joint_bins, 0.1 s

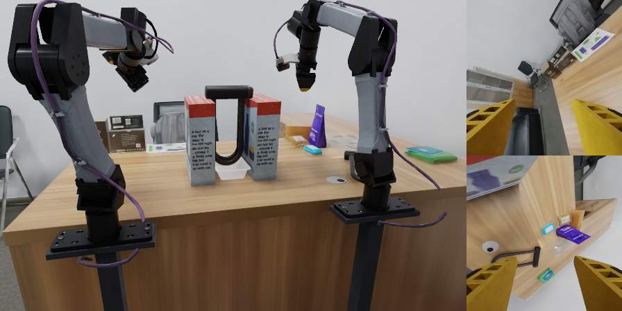R joints 12 101 121 -83 13 -63, 387 -285 314, 48 -12 -87, 83 -28 49, 76. L joints -18 69 69 -23 -32 45, 375 307 347, 90 28 -33, -11 -59 -80, 76. Camera -604 174 372, 93 -20 -30, -21 -98 0

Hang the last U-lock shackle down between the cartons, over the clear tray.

123 130 128 127 126 125 208 128 128 128 128 128 128 209
